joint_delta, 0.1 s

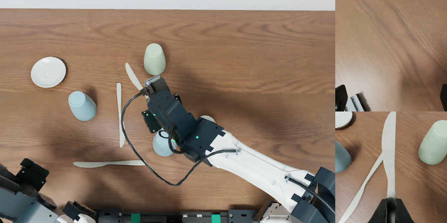R joints 51 90 60 -9 13 14, 313 72 178, 65 44 -62, 53 -85 -5, 10. L joints 58 27 32 -52 1 0, 99 410 160, 36 58 -73, 85 -53 1, 90. Camera 28 35 899, 34 -1 -94, 0 -100 1

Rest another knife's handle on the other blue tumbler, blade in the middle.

R514527518484526515490 L500500500500500500501
